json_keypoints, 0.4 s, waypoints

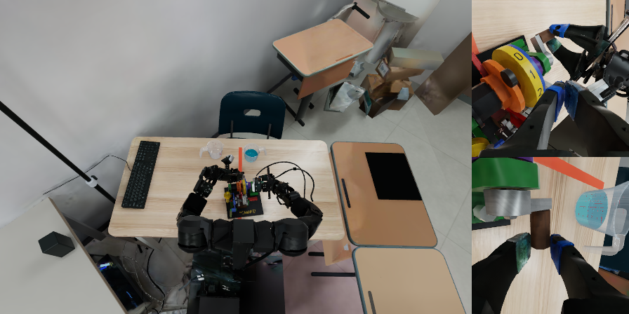R 381 -104 81, 57 44 -69, 74 11 67, 17. L 344 -13 174, 21 -75 -63, -16 -66 73, 0. Camera -172 31 1268, 50 0 -87, 3 -100 2
{"right": {"points": [312.8, -156.9, 163.9, 367.3, -105.7, 68.4, 394.2, -101.7, 92.8]}, "left": {"points": [318.4, 76.6, 250.2, 342.1, -19.6, 181.8, 345.2, -6.4, 167.1]}}

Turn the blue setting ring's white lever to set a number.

{"right": {"points": [312.9, -156.8, 164.1, 373.6, -104.9, 73.9, 388.3, -102.8, 87.3]}, "left": {"points": [320.5, 69.6, 238.8, 343.9, -26.0, 169.4, 347.1, -12.6, 154.9]}}
